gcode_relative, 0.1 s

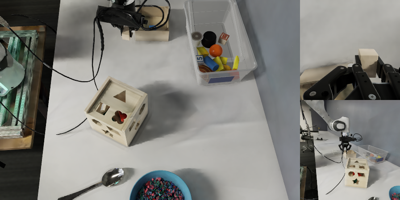R 494 47 95, 0 1 -100, -96 26 0, 28. Camera 530 -640 884, 3 46 -89, 100 -7 0

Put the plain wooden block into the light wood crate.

G91 G1 X5.2 Y6.2 Z0.3 A0.0 B0.0 C0.0 S0.0
